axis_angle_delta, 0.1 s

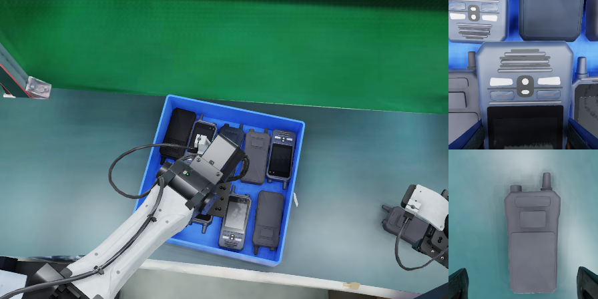R 244 -403 85, 8 17 -98, 88 -48 -2, 79. L 293 31 78, 20 -2 -98, -17 -99 -1, 54. Camera 99 -20 949, 32 2 -95, 5 -100 0

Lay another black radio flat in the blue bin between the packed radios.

right position: 0.2 0.7 -1.6; rotation: 0.97 -0.17 0.17 3.0; gripper: 8.0
left position: -0.5 -0.1 -0.1; rotation: -0.53 -0.84 -0.14 0.8; gripper: 3.8
